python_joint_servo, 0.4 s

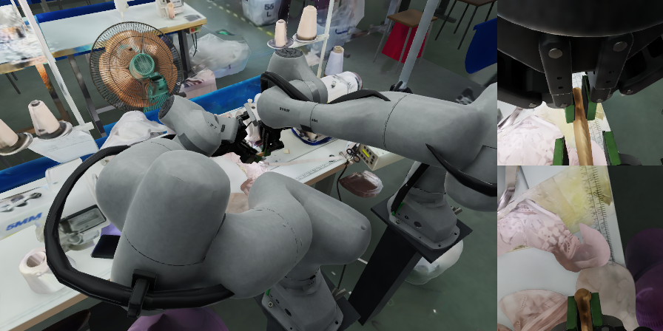R joints -42 -60 82 -137 67 113 101, 344 107 194, 11 7 -99, -99 14 -10, 11. L joints -68 -57 83 -157 18 131 91, 349 146 191, -12 -69 -72, -99 17 0, 31. Camera -270 553 877, 61 -37 -70, -53 -85 0
right.servo_j([-0.725, -1.040, 1.426, -2.390, 1.164, 1.974, 1.769])
right.gripper.move(0.011)
left.servo_j([-1.178, -1.000, 1.447, -2.732, 0.307, 2.278, 1.584])
left.gripper.move(0.031)

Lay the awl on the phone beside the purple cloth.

right.servo_j([-0.724, -1.041, 1.425, -2.390, 1.163, 1.974, 1.769])
right.gripper.move(0.003)
left.servo_j([-1.176, -1.000, 1.445, -2.732, 0.307, 2.275, 1.584])
left.gripper.move(0.000)
